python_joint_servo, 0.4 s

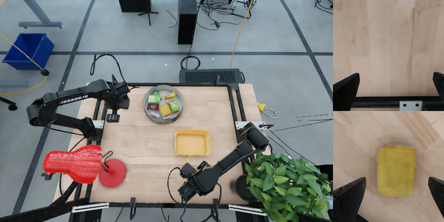R joints 37 125 99 -64 0 82, -253 -128 60, 0 0 -100, 71 -71 0, 70. L joints 33 74 54 -70 0 33, 107 296 130, 0 0 -100, -100 0 0, 79. Camera -244 8 910, 41 1 -91, 0 -100 -1
right.servo_j([0.647, 2.189, 1.734, -1.116, -0.003, 1.425])
right.gripper.move(0.070)
left.servo_j([0.582, 1.297, 0.947, -1.220, 0.006, 0.575])
left.gripper.move(0.079)

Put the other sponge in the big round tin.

right.servo_j([0.649, 2.235, 1.638, -0.972, -0.001, 1.458])
right.gripper.move(0.043)
left.gripper.move(0.080)
